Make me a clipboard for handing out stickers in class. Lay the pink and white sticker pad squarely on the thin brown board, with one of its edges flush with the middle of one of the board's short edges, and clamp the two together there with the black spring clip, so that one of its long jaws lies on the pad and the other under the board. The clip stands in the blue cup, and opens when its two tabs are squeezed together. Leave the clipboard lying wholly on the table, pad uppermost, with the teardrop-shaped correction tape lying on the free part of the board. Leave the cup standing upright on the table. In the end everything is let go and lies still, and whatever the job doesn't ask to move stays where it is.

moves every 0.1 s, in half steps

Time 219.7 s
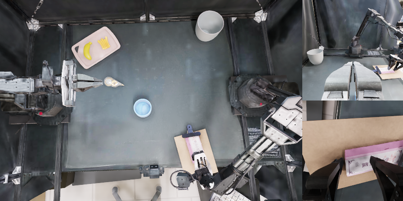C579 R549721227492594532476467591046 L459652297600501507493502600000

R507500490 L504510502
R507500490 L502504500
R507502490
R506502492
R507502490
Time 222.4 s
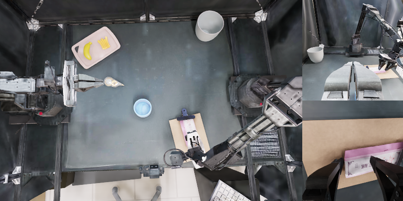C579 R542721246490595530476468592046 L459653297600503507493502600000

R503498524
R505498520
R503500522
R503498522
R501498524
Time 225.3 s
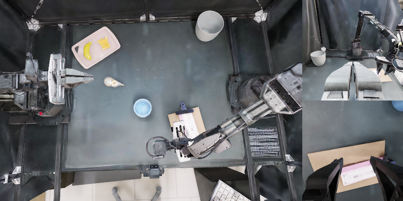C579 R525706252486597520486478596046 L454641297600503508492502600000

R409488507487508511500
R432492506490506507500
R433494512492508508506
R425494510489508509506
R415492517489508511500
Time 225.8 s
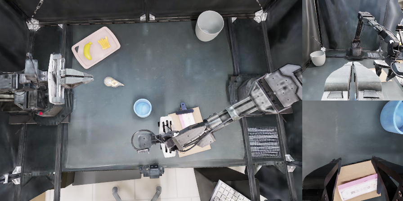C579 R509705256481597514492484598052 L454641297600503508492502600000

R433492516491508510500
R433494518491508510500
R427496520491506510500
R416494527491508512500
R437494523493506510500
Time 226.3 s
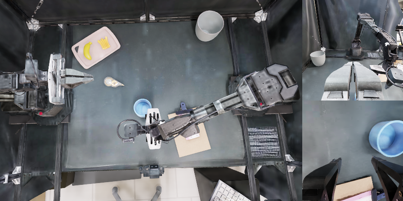C579 R495705263477597511499489599052 L454641297600503508492502600000

R437494525493506512500
R430496530493506512500
R422496538493508512500
R436494533495508510500
R440494535495506512505
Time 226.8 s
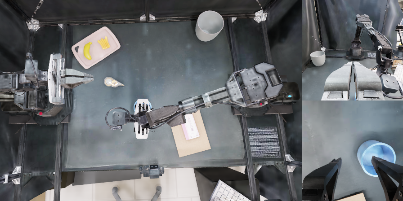C579 R483705271473596509504491600053 L454641297600503508492502600000

R436494537493506512505
R427496546493508514500
R442492537495506512500
R444494541495506512500
R442496543495506512500
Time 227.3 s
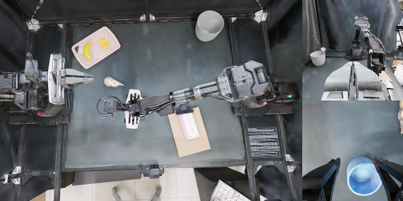C579 R473706280468594508509494599056 L454641297600503508492502600000

R433498552495506514500
R448496543497506512500
R449494547497508512500
R445494551497506512500
R441498559497506514500
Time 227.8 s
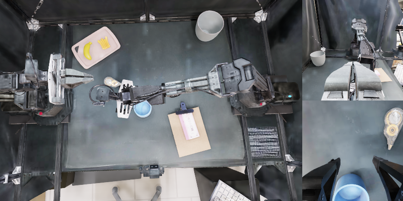C579 R465708290464593508513496599056 L454641297600503508492502600000

R453492547497506512500
R455496552497506512505
R453498555497506512505
R449500559497506512500
R459496548497506510500
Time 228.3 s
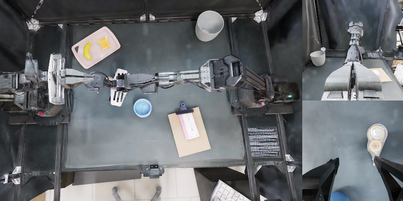C579 R456710304460591509518498598061 L454641297600503508492502600000

R466494544499506510500
R470498536499504510500
R470498528499502510500
R472496527499502510500
R475492525500502508500
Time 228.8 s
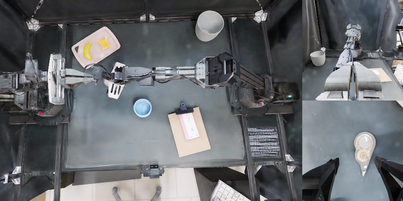C579 R453713312458590511521498598061 L454641297600503508492502600000

R477488519500502508500
R479488515500502508500
R481490513500502508500
R479488513500502508500
R477486515500502508500
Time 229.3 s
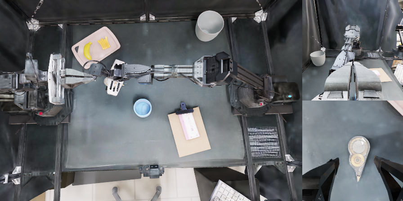C579 R451715315457590511522498597061 L454641297600503508492502600000

R481486511500502506500
R486484507500500506500
R486482501500500508500
R486484499498500506500
R488484499
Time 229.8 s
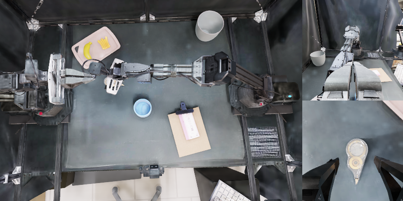C579 R450715316457589511523499597061 L454641297600503508492502600000

R490486501
R492488500
R492490498
R494490498
R496492502
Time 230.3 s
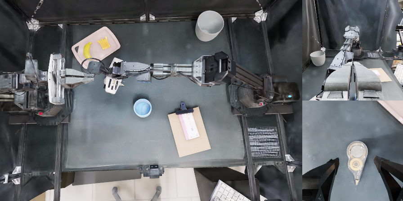C579 R449713316455589511523500597061 L454641297600503508492502600000

R498498500
R498498500
R500500500
R502504500
hold
R502520500500498500500
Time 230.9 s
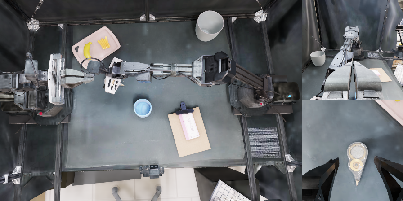C579 R449712316454588511523500597061 L454641297600502508492502600000

R500532502500496500500
R502538502500494498500
R504532502
R506530502
R506528498
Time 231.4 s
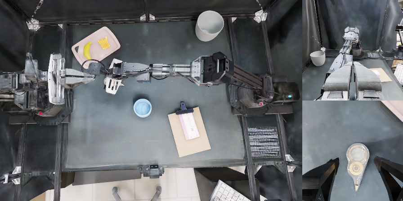C579 R448717317453588510520500598061 L454641297600502508492502600000

R506526500
R506528500
R506530500
R506528500
R506524500
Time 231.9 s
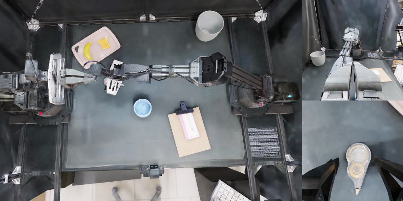C579 R448720317453588509520500598061 L454641297600502508492502600000

R508518500
R508516500
R508512500
R506510500
R506510500
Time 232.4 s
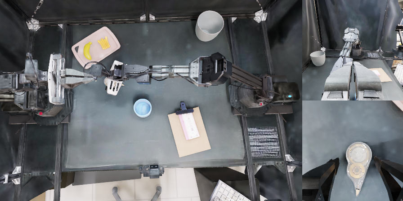C579 R448722317454588509520500598061 L454641297600502508492502600000

R504508500
R504506500
hold
hold
hold
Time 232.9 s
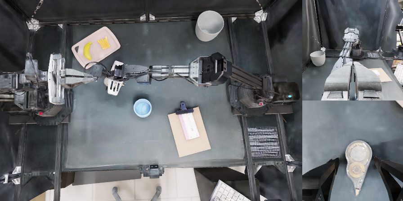C579 R449723317454589509520500598061 L454641297600502508492502600000

R498500500500500500495
R500500500500500500495
R498498498500500500490
R500498500500500500490
R498498498500500500490
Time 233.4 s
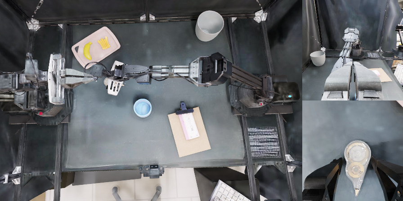C579 R449723317455589509520500598048 L454641297600502508492502600000

R498498498500500502490
R500500500500500500490
R500498500500500500495
R498498498500500500495
R498496500500500502495
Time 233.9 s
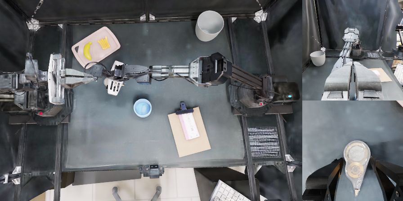C579 R449723317455589509520500598046 L454641297600502508492502600000

R498498500500500502505
hold
hold
hold
R504470492
R505438482
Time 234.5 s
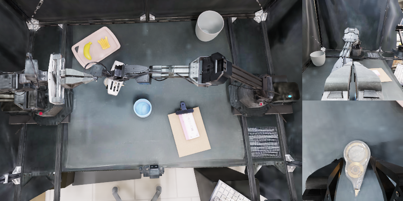C579 R449722317455589509520500598046 L454641297600502508492502600000

R515414447502498504500
R519396413503496510500
R522412393503492510500
R524430401504490508500
R527446415504492506500
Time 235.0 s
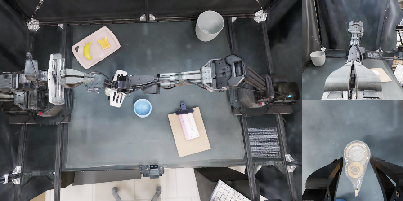C579 R455709300452587509518499598046 L454641297600502508492502600000

R519458453502496504500
R521460453502496504500
R529462444502496504500
R534456428504494506500
R523464439502492506500
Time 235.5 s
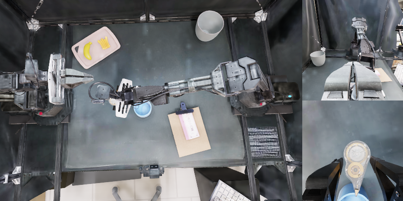C579 R461703289451587509516499599046 L454641297600502508492502600000

R527468441502492506500
R537470442502494504500
R543466438502494504500
R531472444502494504500
R533476446502492506500
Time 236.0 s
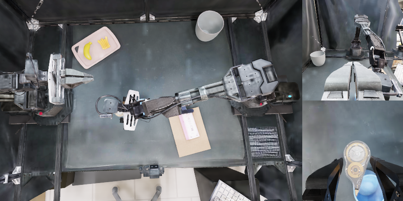C579 R468699277449586508512498599046 L454641297600502508492502600000

R541478446502494506500
R551474439502492504500
R537478450502492504500
R541482452500492504500
R551486453500492504500
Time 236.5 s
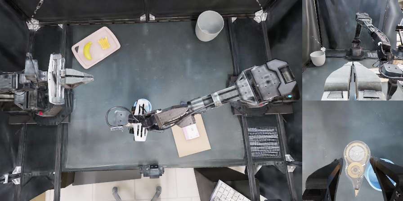C579 R476697267447585506508498600046 L454641297600502508492502600000

R559484445502492504500
R541486454502492504500
R547490455502490502500
R554494459500492502500
R565494452500490502500
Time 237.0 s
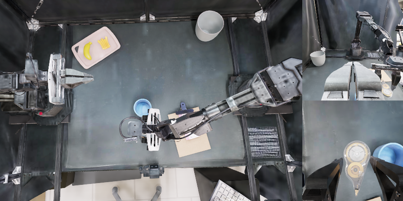C579 R489695257446584503504499600046 L454641297600502508492502600000

R548494459502492502500
R550498461502490502500
R560504465502490502500
R570504458502488502500
R552502469502492500500
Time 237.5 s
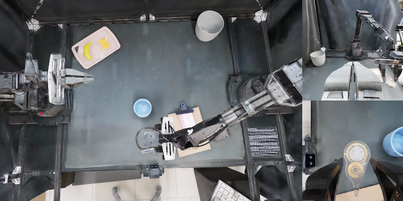C579 R501695249445583500498499600046 L454641297600502508492502600000

R554506471502490500500
R563514475502490500500
R574516468502488500500
R556512473502490500500
R555518479502490498500
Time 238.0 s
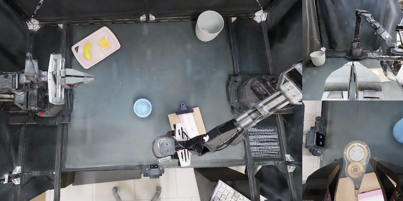C579 R514697243445583496492499600046 L454641297600502508492502600000

R563524483502490498500
R577526478504486498500
R557520481504488498500
R557528487504488496500
R562536493506490496500
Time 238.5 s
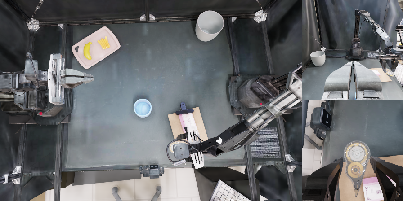C579 R526702240447584493486499599046 L454641297600502508492502600000

R571540492506488494500
R555530489506488496500
R542532496506490496500
R536536500506494494500
R534536502508494494500
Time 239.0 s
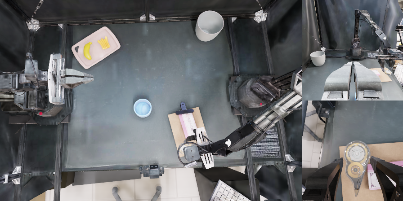C579 R536707239449586492480498598046 L454641297600502508492502600000

R530534502508494494500
R526534501508494494500
R522532503508496494500
R520532503508496494500
R522532503508496494500
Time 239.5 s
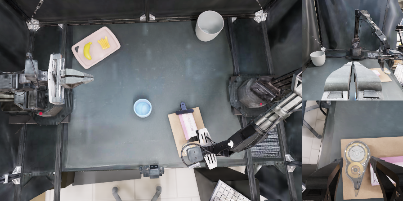C579 R540710238451587492478496597046 L454641297600502508492502600000

R522532505506496496500
R520532505506496496500
R516528503506496496500
R512524505508496496500
R508522506508496496500
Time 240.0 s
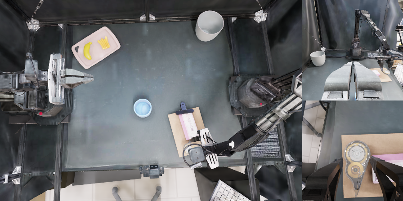C579 R542712238451587492477496597046 L454641297600502508492502600000

R508520504506498496500
R508520504506498496500
R508520506506498496500
R508514504506498496500
R504508502
R502504502
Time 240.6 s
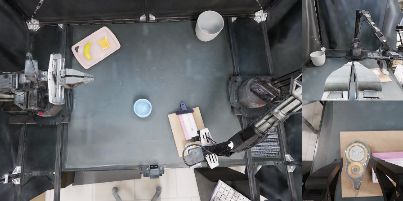C579 R543714239453588494476494597046 L454641297600502508492502600000

hold
hold
hold
hold
R498508498
R500518496
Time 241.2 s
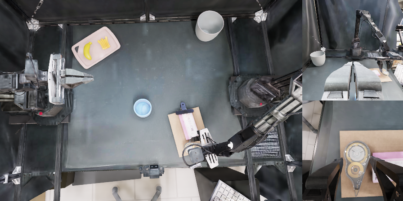C579 R543715239453588495476493597046 L454641297600502508492502600000

R500522496
R500516496
R502516498
R504518498
R504514498
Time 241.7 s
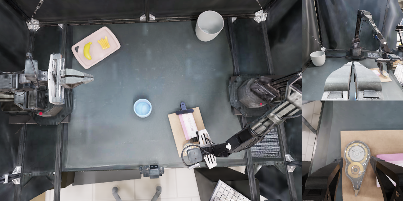C579 R543719238453588494476493597046 L454641297600502508492502600000

R504514502
R504516500
R504512502
R504506502
hold
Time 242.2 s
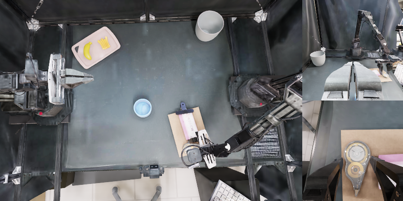C579 R543720238453588494476493597046 L454641297600502508492502600000

R504504502
hold
R504504502
hold
hold
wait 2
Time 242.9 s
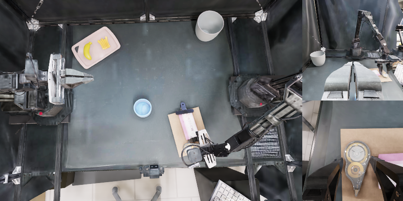C579 R543721238453588494476493597046 L454641297600502508492502600000

R500500500500500500514
R500500500500500500511
R500500500500500500506
hold
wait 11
R500476500
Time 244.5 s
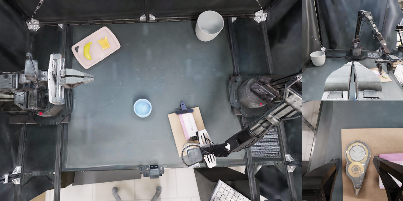C579 R543721238453588494475493597057 L454641297600502508492502600000

R500452500
R485420513486502505500
R467398522469502512500
R455390548463502520500
R452388563461504526500
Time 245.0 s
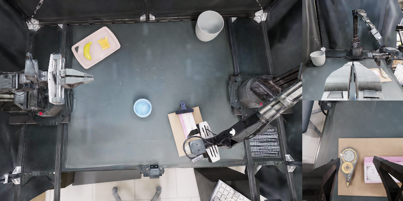C579 R539704244448583482473504596057 L454641297600502508492502600000

R458388566464506532500
R462392566466506536500
R468396570474506541500
R474400573478510543500
R480402577481512545500
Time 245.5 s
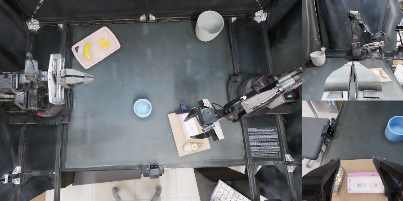C579 R533683258428563470473515595057 L454641297600502508492502600000

R484406577487512545500
R490410580493514546500
R496416580496516544500
R504420580500518544500
R510424581502520544500
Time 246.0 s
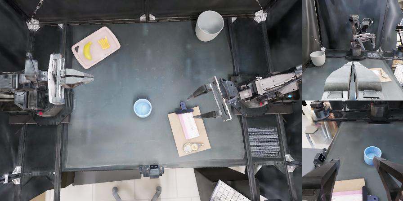C579 R533663276409533475477511597057 L454641297600502508492502600000

R514428579502524542500
R518432579502526540500
R524438579502528538500
R528438582502530536500
R517462555499520522500
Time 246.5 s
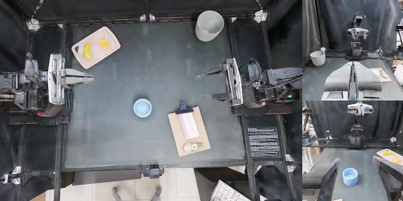C579 R539648292400503492492500600057 L454641297600502508492502600000

R504484528497512510500
R498496508
R496502504
R496502502
R496502502
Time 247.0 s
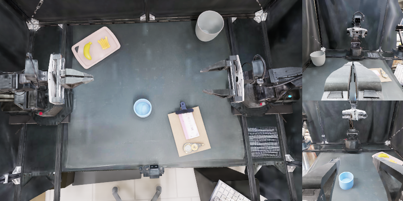C579 R540646296400498497497500600057 L454641297600502508492502600000

R496502502
R496502502
hold
hold
hold
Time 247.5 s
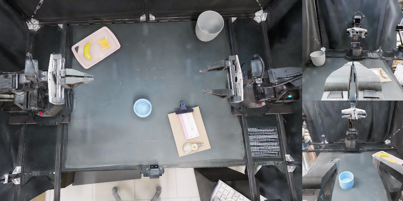C579 R540646296400498497497501600057 L454641297600502508492502600000

hold
hold
L500504502500500500540
L500502502500500500540
L500500500500500500540
